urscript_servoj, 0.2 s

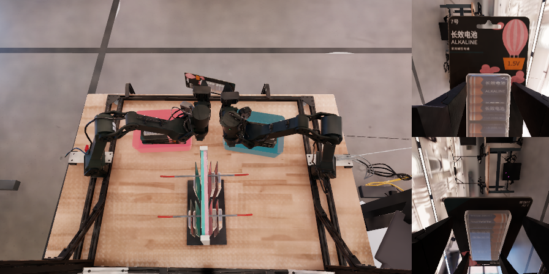R joints -10 110 64 42 75 93, 245 -65 239, 100 7 -2, -2 0 -100, 79. L joints 13 121 79 38 -75 -93, 268 19 239, 100 -5 -1, 1 0 100, 50. Camera -312 -7 1026, 42 2 -91, 1 -100 -1
servoj([-0.1753, 1.9201, 1.1111, 0.7371, 1.3150, 1.6280]) # right
rq_move(2) # right
servoj([0.2276, 2.1045, 1.3773, 0.6567, -1.3044, -1.6225]) # left
rq_move(95) # left

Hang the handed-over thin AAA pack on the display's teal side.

servoj([-0.1629, 1.9143, 1.1043, 0.7328, 1.3274, 1.6305]) # right
rq_move(0) # right
rq_move(227) # left
